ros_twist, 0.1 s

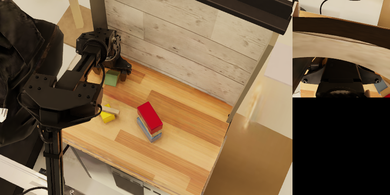R 356 91 29, 3 1 -100, 17 -99 0, 51. Camera 9 -160 886, 35 16 -92, 42 -91 0

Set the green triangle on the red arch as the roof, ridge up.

twist: {linear: {x: 0.002, y: 0.003, z: -0.032}, angular: {x: -0.01, y: 0.02, z: 0.01}}
gripper: {position: 0.043}
